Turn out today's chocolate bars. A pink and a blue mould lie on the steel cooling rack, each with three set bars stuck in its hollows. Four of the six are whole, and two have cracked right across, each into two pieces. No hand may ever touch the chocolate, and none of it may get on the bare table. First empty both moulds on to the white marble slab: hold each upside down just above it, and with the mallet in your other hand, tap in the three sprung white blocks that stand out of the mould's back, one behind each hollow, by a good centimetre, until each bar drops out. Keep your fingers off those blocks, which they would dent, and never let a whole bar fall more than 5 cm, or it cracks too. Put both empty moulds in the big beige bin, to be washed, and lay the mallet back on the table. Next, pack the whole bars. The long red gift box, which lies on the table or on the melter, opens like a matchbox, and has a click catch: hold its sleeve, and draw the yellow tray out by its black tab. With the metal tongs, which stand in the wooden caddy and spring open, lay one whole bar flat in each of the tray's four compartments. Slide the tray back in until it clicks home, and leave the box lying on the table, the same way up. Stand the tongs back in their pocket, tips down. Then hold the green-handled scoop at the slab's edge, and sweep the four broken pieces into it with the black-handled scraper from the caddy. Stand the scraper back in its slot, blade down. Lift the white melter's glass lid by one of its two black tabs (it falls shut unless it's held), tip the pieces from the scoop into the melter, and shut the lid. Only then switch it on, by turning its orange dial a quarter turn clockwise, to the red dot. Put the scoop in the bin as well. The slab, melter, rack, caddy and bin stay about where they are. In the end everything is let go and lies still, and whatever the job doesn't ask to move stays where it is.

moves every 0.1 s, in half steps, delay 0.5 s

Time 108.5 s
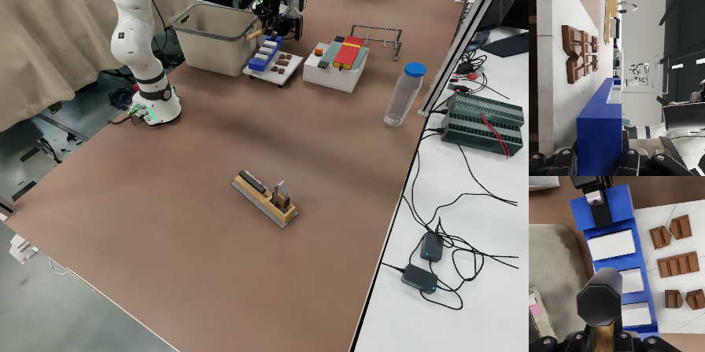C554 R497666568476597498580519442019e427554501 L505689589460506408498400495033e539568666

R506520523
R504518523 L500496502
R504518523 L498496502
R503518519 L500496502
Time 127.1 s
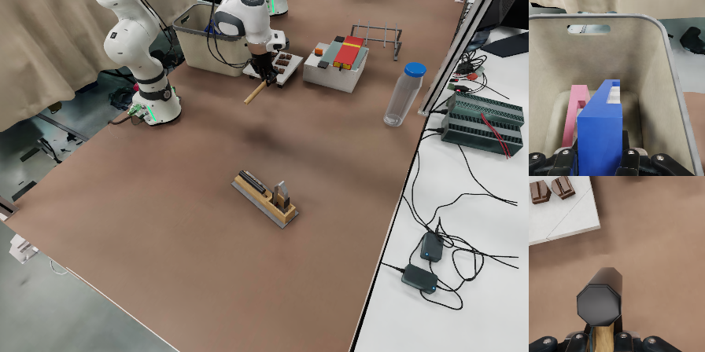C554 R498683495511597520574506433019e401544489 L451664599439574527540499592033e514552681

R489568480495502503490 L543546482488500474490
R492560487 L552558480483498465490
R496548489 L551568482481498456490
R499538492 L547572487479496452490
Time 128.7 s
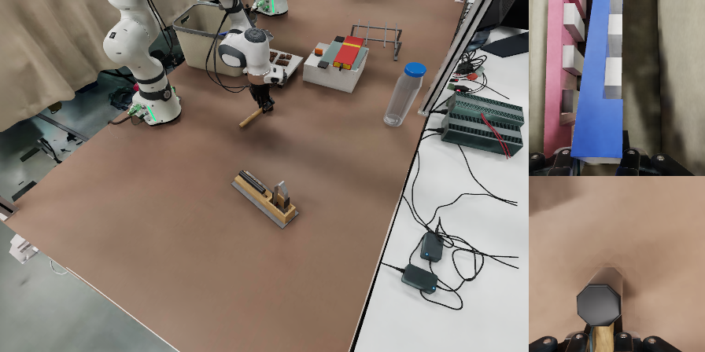C554 R494709487505599514567507426019e424551483 L465688590477597508539501592034e509555677

R497504495 L503514509
R496502497 L501510506
L499504504
hold
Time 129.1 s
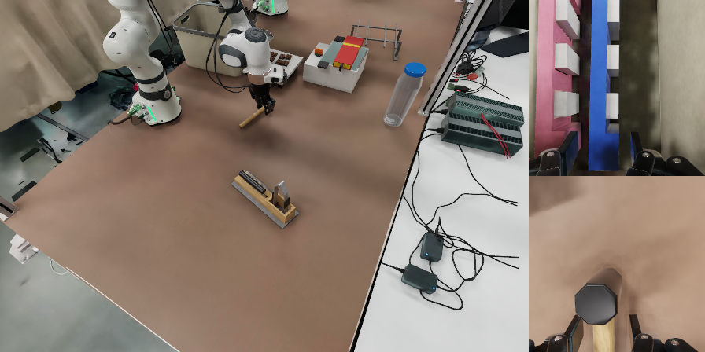C554 R494709487505599514568507427048e424551483 L464691591478597509539501592053e509555675

hold
hold
hold
R498470500 L496466499
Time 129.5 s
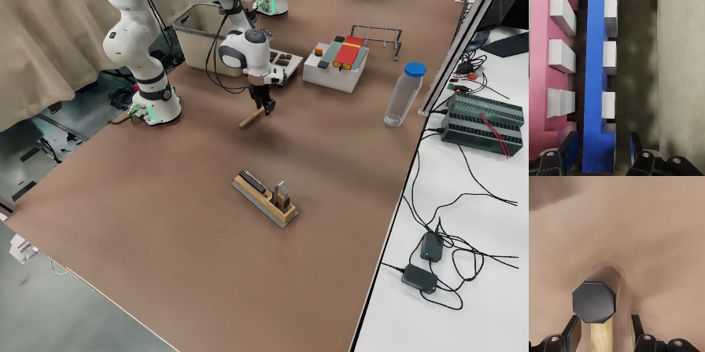C554 R494709486505599513568506427050e424552483 L465693592479597508539501592053e509556675

R496442499 L494434501
R492404497 L489392504498500498500
R485372496 L488362510499500494500
R477350494 L492342515500496488500
R471342493 L497336518499490482500
R466382495 L505362517501488482500
R468426499 L510396516501486484500
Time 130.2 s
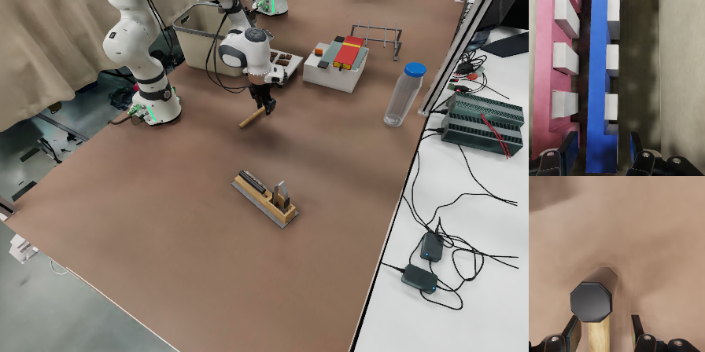C554 R495707486506599513568505427050e422550483 L464690592479598507538502592053e508554677

R469466501 L512430514502488488500
R473490504 L510452512504490490500
R479496505 L509464509505492493500
R483496505 L507468509507494495500
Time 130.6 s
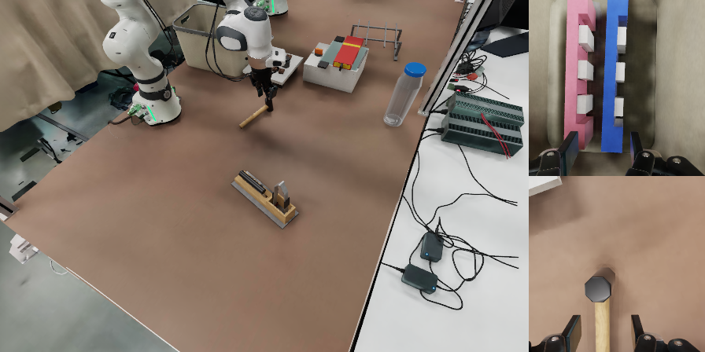C554 R496689484506599513568505427050e408545486 L461670592484599503536503593053e507549688

R487492504 L505468509507496495500
R493492503 L505468509505496495500
R496492501 L505468509505496495500
R498494500 L505468509505496495500
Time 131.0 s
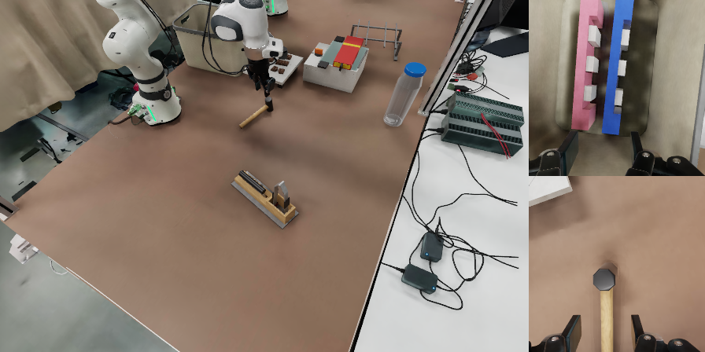C554 R494683484507599513568505427050e399543489 L462659592490599500530503595053e507546695

L504474511505498497500
L504480511
L502484510506502499500
L502488512506502499500
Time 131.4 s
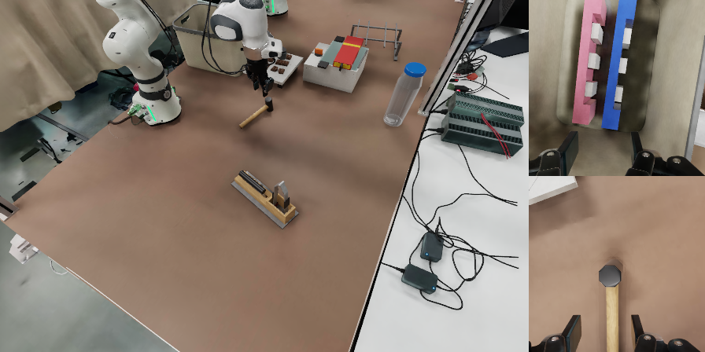C554 R492683484505599513568506427050e398543489 L463656592492600500527502596053e507546696

L502488512506502499500
L503490509
L501492504
L500496502
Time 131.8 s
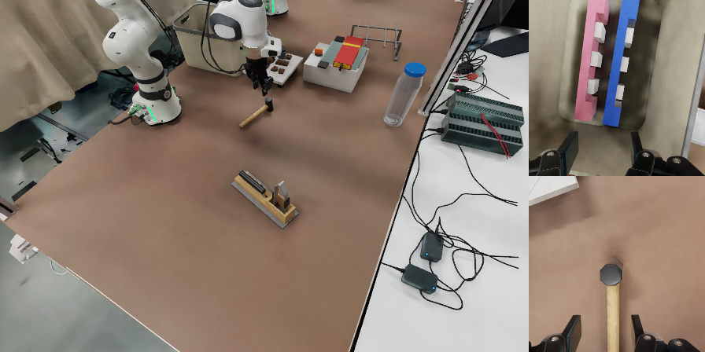C554 R492682484505599513568506427050e397543489 L463654592493600499525503597053e507546697

hold
hold
hold
hold
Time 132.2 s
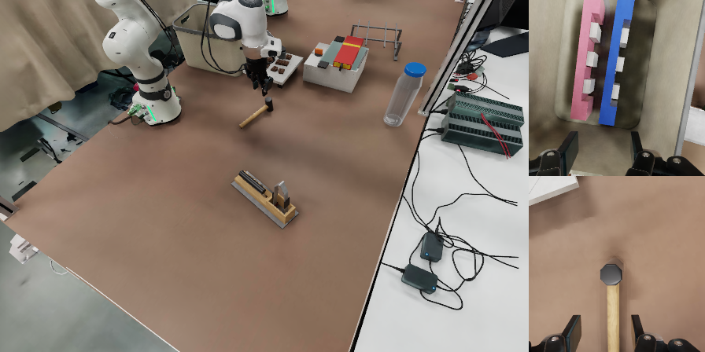C554 R492682484505599513568506427050e397543489 L463653593494600501525500597053e507546697

L528498490500492502537
L556496480499484506537
L581492472501478508534
L594492470500472510525
L594492470500472510516
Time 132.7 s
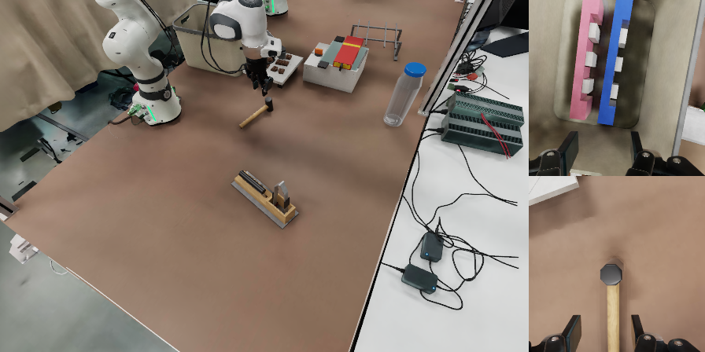C554 R492682484505599513568506427050e397543489 L463652593494600502525500597053e507546697

L589492473498472512507
L585494473498472512500
L585496473498472512500
L586498471498472512500
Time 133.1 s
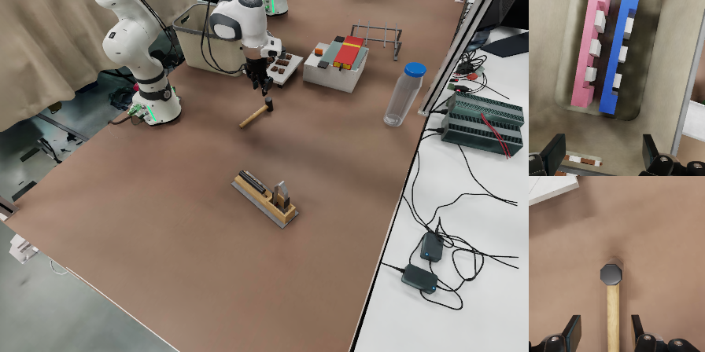C554 R492682484505599513568506427050e397543489 L471652590492600501519500598078e508546697

L586500469498472512500
L586502465498472512500
L587506461498472512500
L585512459498472512500
